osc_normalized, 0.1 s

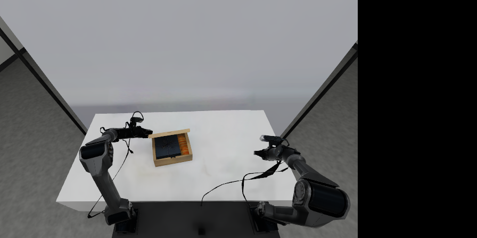R 282 -389 172, 42 -8 -90, 17 99 -1, 7. L 441 245 178, 46 -68 -57, 62 71 -35, 8. Camera -123 48 966, 64 2 -76, 0 -100 -3

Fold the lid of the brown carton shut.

[0.000, 0.000, 0.000, 0.000, 0.000, 0.000, 0.86, -0.050, -0.011, -0.050, 0.052, 0.023, -0.019, 0.85]
